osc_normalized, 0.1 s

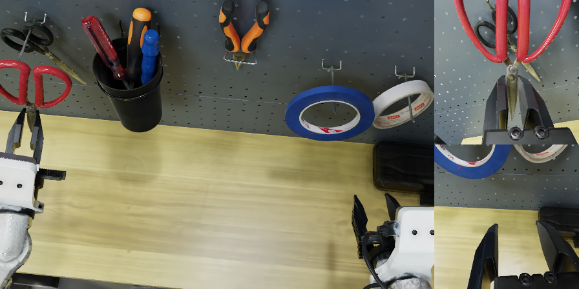R 311 -192 189, 91 16 -38, 17 -99 -1, 40. L 355 281 258, 99 9 5, 10 -93 -35, 12. Camera 119 2 826, 37 4 -93, 12 -99 0

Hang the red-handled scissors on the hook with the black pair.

[0.000, 0.000, 0.000, 0.000, 0.000, 0.000, 0.05, 0.060, 0.005, -0.007, -0.001, 0.001, -0.004, 1.00]
